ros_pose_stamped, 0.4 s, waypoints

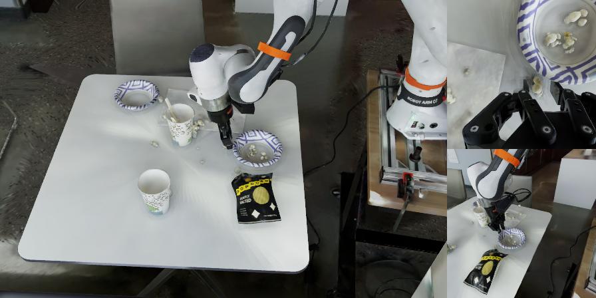R 547 209 25, -20 -6 -98, -28 96 0, 38. Camera 351 1224 1105, 14 -66 -73, -98 -20 0
pose: {position: {x: 0.5472, y: 0.2087, z: 0.0246}, orientation: {x: 0.138, y: -0.985, z: 0.014, w: 0.102}}
gripper: {position: 0.0381}

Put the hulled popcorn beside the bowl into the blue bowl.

pose: {position: {x: 0.5531, y: 0.2105, z: 0.0153}, orientation: {x: 0.138, y: -0.986, z: 0.016, w: 0.097}}
gripper: {position: 0.0384}
